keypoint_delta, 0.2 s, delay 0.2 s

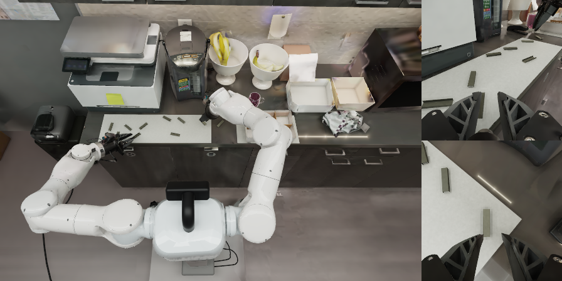R 3 1105 740, -26 92 29, 74 0 67, 21. L -384 1115 622, 66 40 63, 69 -1 -72, 20. Camera 1167, 2 88 48, 100 -2 0

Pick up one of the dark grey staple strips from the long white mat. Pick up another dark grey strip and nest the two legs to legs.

R486514509502501502495501496 L486511506504501495498500502
